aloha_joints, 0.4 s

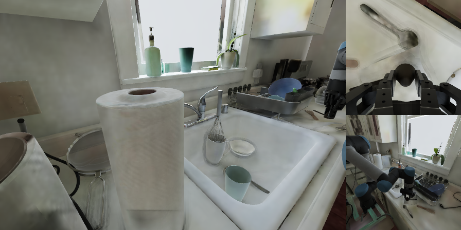R joints -246 -93 122 -119 -93 85, 281 -335 268, -4 -1 -100, -48 88 1, 28. Camera 210 612 521, 76 -53 -38, -58 -82 -2
[-4.297, -1.627, 2.126, -2.070, -1.616, 1.487, 0.32]

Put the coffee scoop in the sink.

[-4.276, -1.695, 2.184, -2.069, -1.604, 1.475, 0.00]
